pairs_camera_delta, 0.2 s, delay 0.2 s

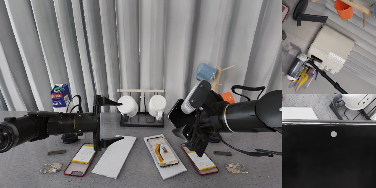R 120 72 437, -48 20 85, 58 -66 48, 73. L -76 87 523, 86 4 51, -4 -99 15, 99. Camera 476, 0 -92 -39

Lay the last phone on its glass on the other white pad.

R: position x=-26 y=+26 z=-28 rotation rx=+2.0 ry=-7.9 rz=-4.1 grip=-13 | L: position x=+37 y=+13 z=-50 rotation rx=-4.7 ry=+6.7 rz=+1.6 grip=+1
